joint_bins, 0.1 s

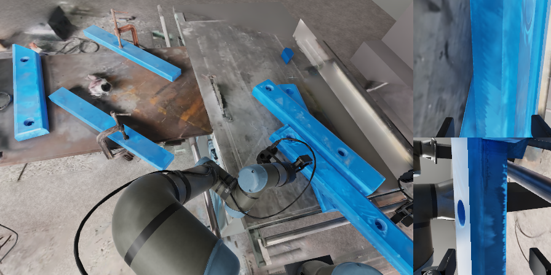R joints -143 -122 -98 -115 99 -86, 125 -697 75, -38 81 -44, 19 -40 -90, 79. L joints -141 -146 -83 17 67 -83, 364 -451 70, 22 -85 -48, 21 -44 88, 81. Camera 94 30 799, 52 -18 -84, -19 -98 9

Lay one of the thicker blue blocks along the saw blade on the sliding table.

132 124 145 116 126 129 230 133 134 127 122 121 131 235
